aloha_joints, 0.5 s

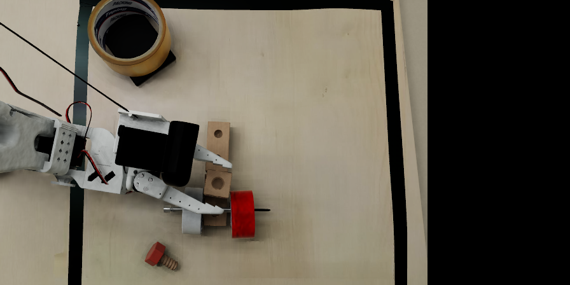R joints 9 19 55 -73 -88, 285 -49 93, 99 -15 -1, 15 99 1, 38. Camera 286 -73 549, -1 14 -99, 100 1 -1
[0.149, 0.326, 0.965, -1.268, -1.532, 0.33]

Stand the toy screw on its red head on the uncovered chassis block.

[0.203, -0.216, 1.000, -0.531, -1.536, 0.33]
